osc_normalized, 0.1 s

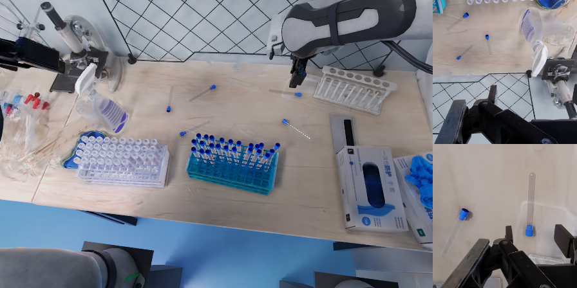R 614 -144 94, -1 2 -100, 100 -7 -2, 54. L 344 367 397, 47 0 -88, 0 100 0, 88. Camera 73 -2 718, 42 10 -90, 12 -99 -6

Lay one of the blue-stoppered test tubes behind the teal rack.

[-0.001, -0.001, -0.055, -0.002, -0.005, 0.002, -0.24, 0.000, 0.000, 0.000, 0.000, 0.000, 0.000, -1.00]
